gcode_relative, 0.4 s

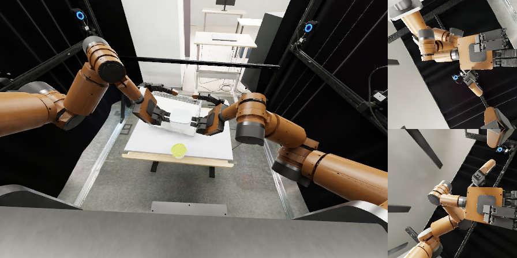R 599 12 404, 28 89 37, 20 -43 88, 150, tips -96 -45 167, -186 -206 106, -164 -229 95, -37 -90 43, -19 -109 36. L 612 95 406, 13 -99 7, -25 -10 -96, 151, tips -94 46 167, -187 207 102, -165 232 93, -37 90 43, -18 109 35. Base. Head 0 50. Camera 96 -4 835, 64 0 -77, 4 -100 3

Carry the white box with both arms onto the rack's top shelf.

M100 (base) 18.9 3.7 1.7
